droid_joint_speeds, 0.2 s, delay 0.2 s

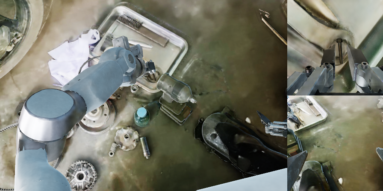R joints -120 54 45 113 30 -3 -11, 297 -341 239, 79 20 -58, 25 -97 1, 101. L joints 7 -87 84 -34 -134 25 -8, 541 -57 27, 18 -40 -90, -4 -92 40, 17. Camera 112 71 1203, 29 -7 -96, -22 -97 0

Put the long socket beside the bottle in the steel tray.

[0.00, 0.00, 0.00, 0.00, 0.00, 0.00, 0.00, 0.00, -0.09, 0.17, -0.03, -0.35, -0.04, -0.07, -0.14, 0.83]
